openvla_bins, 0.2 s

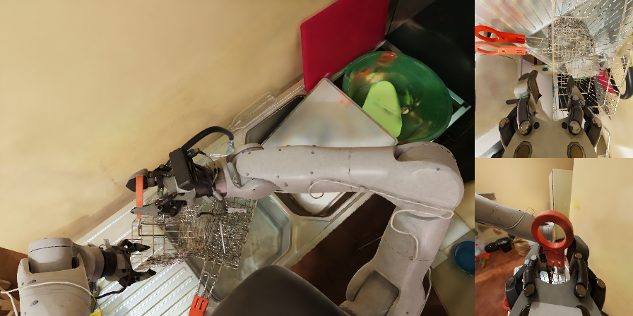R -195 74 661, -94 19 -29, -30 -85 42, 49. L -227 258 888, 55 20 81, -21 -91 36, 53. Camera 1305, 0 -40 -91

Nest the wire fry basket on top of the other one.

128 128 128 128 128 128 23 131 129 132 128 128 128 115
